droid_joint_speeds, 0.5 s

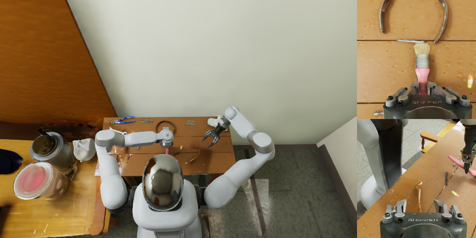R joints 32 40 -95 69 55 34 -87, 411 -264 144, -41 57 -71, 81 58 -1, 56. L joints -9 -64 70 -98 -149 8 -74, 455 9 29, 25 0 -97, 0 -100 1, 18. Camera -175 -31 1391, 54 -3 -84, -3 -100 2

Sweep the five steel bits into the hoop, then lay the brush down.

[0.00, 0.00, 0.00, 0.00, 0.00, 0.00, 0.00, 0.45, 0.03, -0.24, -0.08, 0.31, -0.12, -0.38, -0.16, 1.00]
